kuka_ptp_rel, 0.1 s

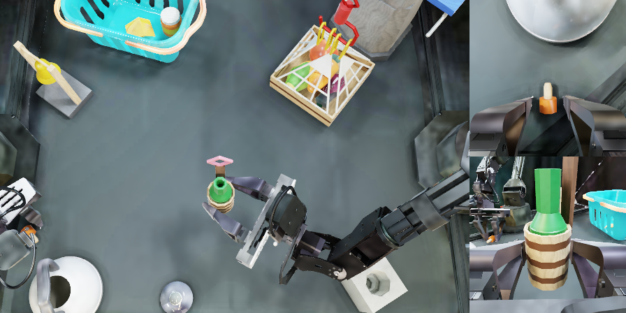R joints 34 22 30 -110 71 149, -93 6 144, 49 87 -6, 87 -49 -5, 40. L joints -54 -31 74 3 33 -11, -131 364 15, -19 -18 -96, -69 72 0, 36. Camera -242 -14 848, 29 0 -96, 0 -100 0

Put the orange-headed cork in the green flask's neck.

R: GRIP(0.0)
L: PTP_REL {A1 -0.18, A2 -0.01, A3 0.03, A4 0.11, A5 0.04, A6 -0.52}
L: GRIP(0.0)
